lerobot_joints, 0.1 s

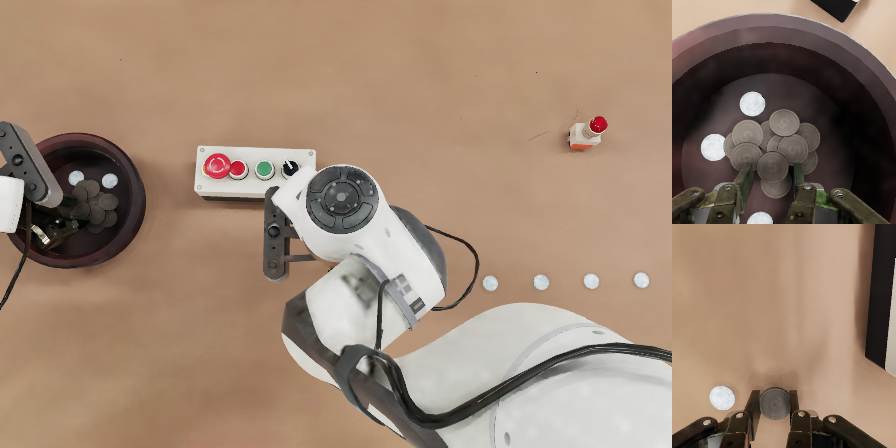R joints 54 25 -8 -126 8 150 -51, 386 -129 22, 0 0 -100, 100 3 0, 28. L joints -4 16 -26 -146 -33 171 58, 437 269 39, 9 -31 -95, -81 -58 11, 38. Camera 267 -113 892, 18 -2 -98, 2 -100 2
{"right_j1.pos": 53.8, "right_j2.pos": 24.7, "right_j3.pos": -8.0, "right_j4.pos": -126.0, "right_j5.pos": 8.3, "right_j6.pos": 149.7, "right_j7.pos": -51.4, "right_grip.pos": 32, "left_j1.pos": -4.2, "left_j2.pos": 16.0, "left_j3.pos": -26.4, "left_j4.pos": -145.7, "left_j5.pos": -32.6, "left_j6.pos": 170.5, "left_j7.pos": 57.8, "left_grip.pos": 43}

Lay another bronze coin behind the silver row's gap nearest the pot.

{"right_j1.pos": 53.8, "right_j2.pos": 24.7, "right_j3.pos": -8.0, "right_j4.pos": -126.0, "right_j5.pos": 8.3, "right_j6.pos": 149.7, "right_j7.pos": -51.4, "right_grip.pos": 0, "left_j1.pos": -3.7, "left_j2.pos": 17.2, "left_j3.pos": -27.0, "left_j4.pos": -144.9, "left_j5.pos": -33.3, "left_j6.pos": 171.0, "left_j7.pos": 58.4, "left_grip.pos": 43}
